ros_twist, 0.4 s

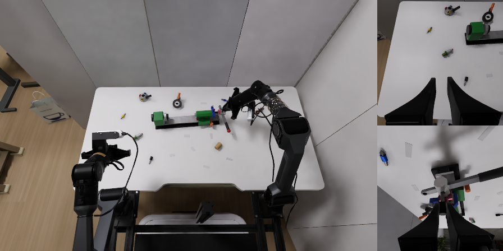R 429 -153 118, 13 50 -86, -98 18 -4, 10. L 168 317 258, 64 3 -77, 5 -100 0, 16. Camera -126 32 1012, 46 0 -89, 0 -100 0

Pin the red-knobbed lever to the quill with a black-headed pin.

right_twist: {linear: {x: -0.001, y: 0.000, z: -0.024}, angular: {x: 0.00, y: 0.00, z: 0.00}}
right_gripper: {position: 0.000}
left_twist: {linear: {x: 0.000, y: 0.000, z: 0.000}, angular: {x: 0.00, y: 0.00, z: 0.00}}
left_gripper: {position: 0.017}
